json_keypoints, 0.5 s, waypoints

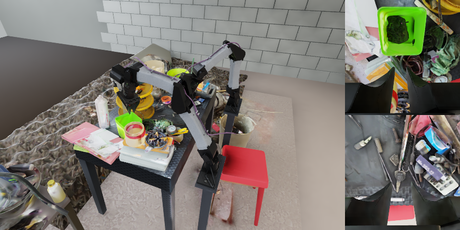R 269 -111 60, 42 0 -91, 0 -100 0, 37. L 453 261 204, 38 -18 -91, -42 -91 1, 22. Camera -94 985 807, 32 -74 -58, -92 -39 -1
{"right": {"points": [218.6, -111.5, 169.3, 269.1, -83.0, 60.4, 269.0, -140.0, 60.4]}, "left": {"points": [408.0, 283.4, 312.9, 444.3, 242.2, 204.1, 462.3, 280.6, 203.8]}}

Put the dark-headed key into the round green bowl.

{"right": {"points": [217.1, -110.0, 163.4, 268.6, -83.6, 54.5, 267.7, -141.0, 55.2]}, "left": {"points": [401.0, 283.8, 323.4, 439.1, 241.1, 215.9, 457.4, 278.4, 215.6]}}
